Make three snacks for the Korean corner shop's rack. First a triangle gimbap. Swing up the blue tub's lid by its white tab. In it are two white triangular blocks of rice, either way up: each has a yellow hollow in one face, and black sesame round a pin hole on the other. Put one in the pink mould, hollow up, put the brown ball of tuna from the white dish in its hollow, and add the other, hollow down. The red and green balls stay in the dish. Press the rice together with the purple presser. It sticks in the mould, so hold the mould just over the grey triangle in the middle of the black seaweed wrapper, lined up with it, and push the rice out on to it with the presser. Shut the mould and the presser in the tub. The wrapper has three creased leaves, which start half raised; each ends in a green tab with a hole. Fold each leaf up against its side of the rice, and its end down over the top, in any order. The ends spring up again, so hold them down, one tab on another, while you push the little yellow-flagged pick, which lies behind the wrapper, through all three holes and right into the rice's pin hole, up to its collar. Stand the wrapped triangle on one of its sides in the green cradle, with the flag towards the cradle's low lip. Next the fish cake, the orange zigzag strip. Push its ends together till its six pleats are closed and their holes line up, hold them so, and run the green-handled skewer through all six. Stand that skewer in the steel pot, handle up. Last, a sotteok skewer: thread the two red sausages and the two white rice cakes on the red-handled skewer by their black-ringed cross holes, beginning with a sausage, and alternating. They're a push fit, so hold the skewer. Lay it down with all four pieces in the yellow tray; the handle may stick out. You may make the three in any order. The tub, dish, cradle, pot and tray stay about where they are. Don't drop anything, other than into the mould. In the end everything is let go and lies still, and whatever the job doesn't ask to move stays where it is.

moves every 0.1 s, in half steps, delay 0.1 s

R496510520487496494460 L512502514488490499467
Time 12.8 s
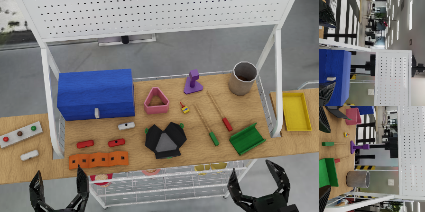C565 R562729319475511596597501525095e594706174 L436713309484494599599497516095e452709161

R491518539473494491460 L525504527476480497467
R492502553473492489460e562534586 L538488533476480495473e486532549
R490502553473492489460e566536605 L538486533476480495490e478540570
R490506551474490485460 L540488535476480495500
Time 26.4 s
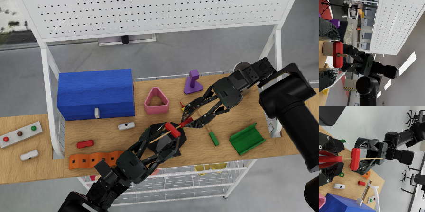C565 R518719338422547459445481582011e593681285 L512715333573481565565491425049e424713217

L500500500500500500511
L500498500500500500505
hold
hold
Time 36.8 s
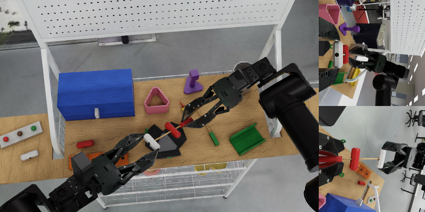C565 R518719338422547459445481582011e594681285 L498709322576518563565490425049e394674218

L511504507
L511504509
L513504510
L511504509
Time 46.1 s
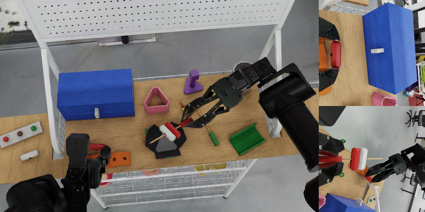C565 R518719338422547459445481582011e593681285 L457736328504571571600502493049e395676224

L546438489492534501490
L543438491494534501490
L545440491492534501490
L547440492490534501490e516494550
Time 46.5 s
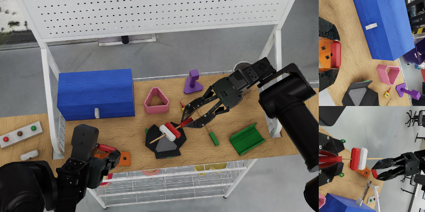C565 R518719338422547459445481582011e593681285 L467726322521577560594500467049e395670230

L547440494492534501490
L545440493492534501490
L545440491492534501490
L547442492490532501490
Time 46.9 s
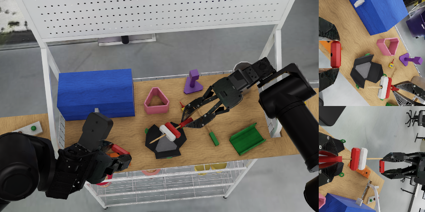C565 R518719338422547459445481582011e593681285 L477716317535583544582496443049e400668241

L550444490490532501490
L542462503494522501490
L529482513498510500490e515466528
L521494513500506500490e504466515
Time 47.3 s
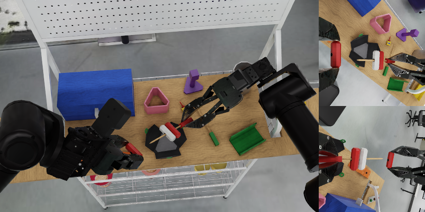C565 R518719338422547459445481582011e593681285 L487708315542586530569491428049e406663252

L514492516502504500490
L517492512
L515492512500502500490
L515492512500504500490e505472511
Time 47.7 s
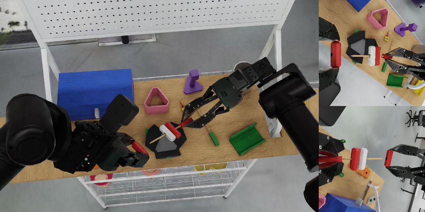C565 R518719338422547459445481582011e593681285 L490708316543586528567490426049e407659255

L515492512e503466508
L507492513504502502490
L503494508
L503494508
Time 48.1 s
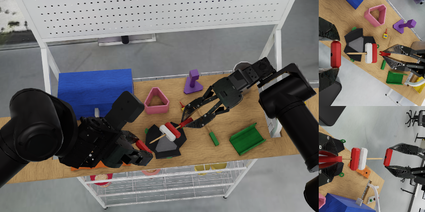C565 R518719338422547459445481582011e593681285 L492708316543587526565490424049e408655257

L501496508
L501496508
L501494508
L503494504
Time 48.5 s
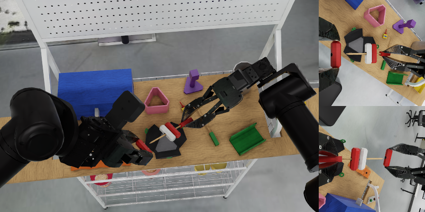C565 R518719338422547459445481582011e593681285 L492707317543587526565491424049e408655257

L502496504
hold
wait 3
L505502505500498498490
L509504507500498496490
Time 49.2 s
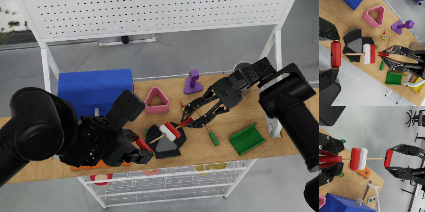C565 R518719338422547459445481582011e593681285 L493707317543586527565491425049e408655257

L507506505
L507506505e498486500
L509506507e500480502
L505506509
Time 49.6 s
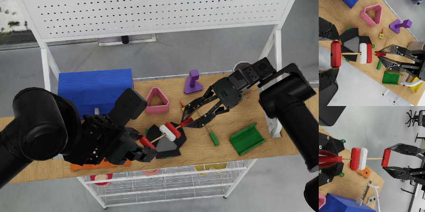C565 R518719338422547459445481582011e593681285 L495708319545585527565490425049e409655258

L507506507
L509506507
L509506509
L511506509e503488504
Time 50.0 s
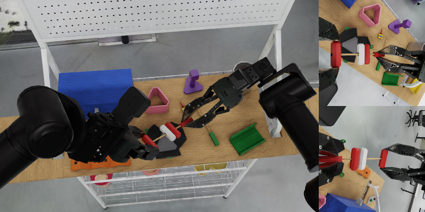C565 R518719338422547459445481582011e594681285 L496709320544586527565490425049e410654259

L511506509e503486504
L511506507
L511506507
L511506507
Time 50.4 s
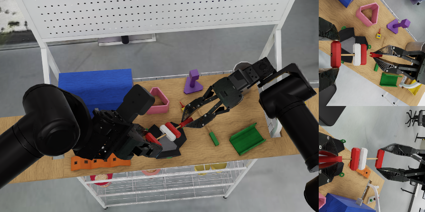C565 R518719338422547459445481582011e594681285 L498710322544585527565490425049e411652260

L509504505
L509506507
L511506507
L513506510
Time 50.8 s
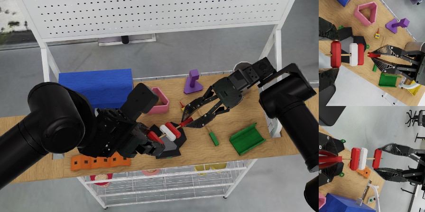C565 R518719338422547459445481582011e594681285 L500711324544586527565490425049e413652262

L511506509e505492505
L511508509e505490505
L511506507
L511506507
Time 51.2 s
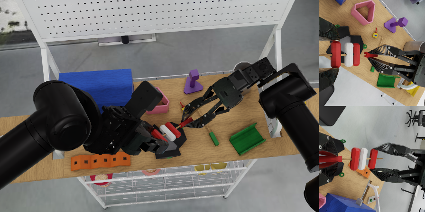C565 R518719338422547459445481582011e594681285 L503712325544585527565490425049e415651263

L511506507
L509504505
L504502502500498500514
L502502500500498500514
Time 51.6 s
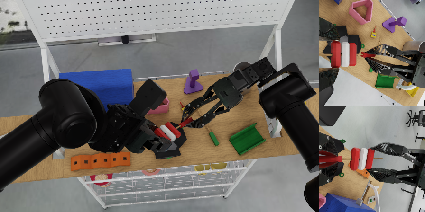C565 R518719338422547459445481582011e593681285 L504713327544586528566490425049e416651265

L500502500500500500512
L500502498500500500505
hold
hold
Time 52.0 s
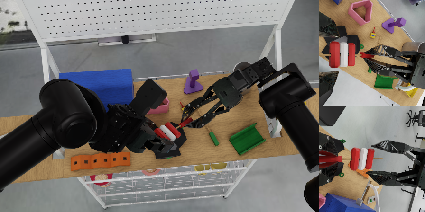C565 R518719338422547459445481581011e593681285 L505712327544585528566491425062e416651265

hold
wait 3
L473472493500496500500
L446444483500492500500
L432464496504484502500
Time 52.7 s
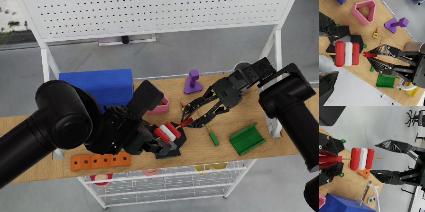C565 R518719338422547459445481581011e593681285 L501710325543586528567490427062e414651263

L434504498504480502500
L434528494500478502500
L434530494500478502500
L436528494500478502500
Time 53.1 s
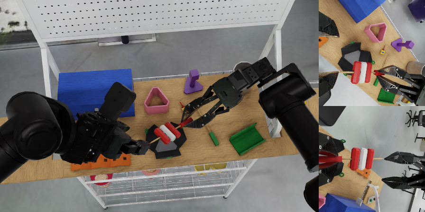C565 R518719338422547459445481581011e593681285 L486710325537586536578492438062e405650254

L434528494500476502500
L436528494502476500500
L436528492502478500500
L434528494500478502500
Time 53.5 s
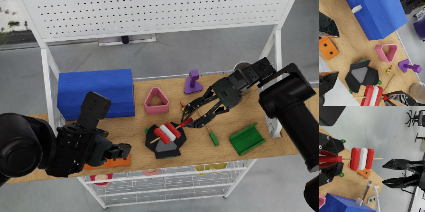C565 R518719338422547459445481581011e593681285 L473715324530586542588493452062e399653244

L434528496500476502500
L434528494500476502500
L436528492500476502500
L438528495502476502500
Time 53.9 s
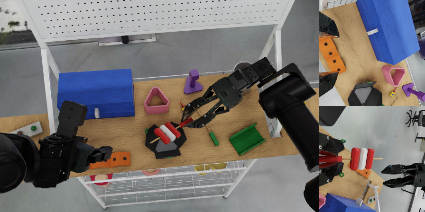C565 R518719338422547459445481581011e593681285 L459721323520586547595495469062e394654235

L436528494502476502500e487514460
L436528494500476502500
L436526496500476502500
L434526496502476502500
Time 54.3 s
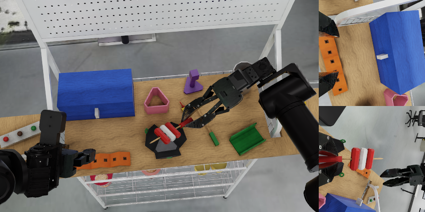C565 R518719338422547459445481582011e593681285 L445727322510586550599496486062e392656227

L434528494502476502500
L434528494500478502500
L434528496500478502500
L430528498502476502500
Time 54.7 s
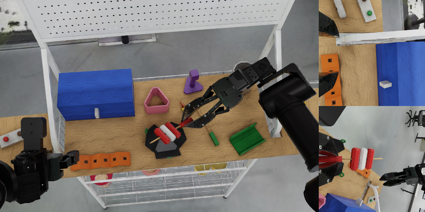C565 R518719338422547459445481582011e593681285 L432732322501585552600498503062e390656221

L430528494502474502500
L430528494500476502500
L436526494500478502500
L458516499500486502500
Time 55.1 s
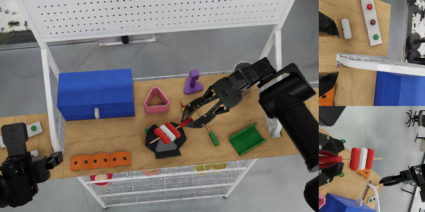C565 R518719338422547459445481582011e593681285 L418737321490585552598499520062e389656216

L466514498500490500500
L466514500502488500500
L464514498500488502500
L474512497500492502500
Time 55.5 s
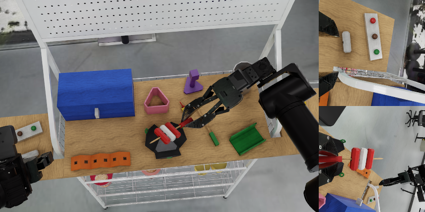C565 R518719338422547459445481582011e593681285 L410740320485585551596499529062e389656215

L480508500500494500500
L482508498500494500500
L482504500
L484506498500494500500
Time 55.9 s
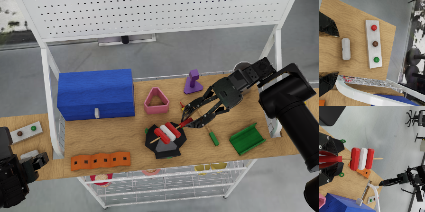C565 R518719338422547459445481582011e593681285 L407742320483585551594499533062e389656215

L484506500500494502500
L486506498
L492504501
hold
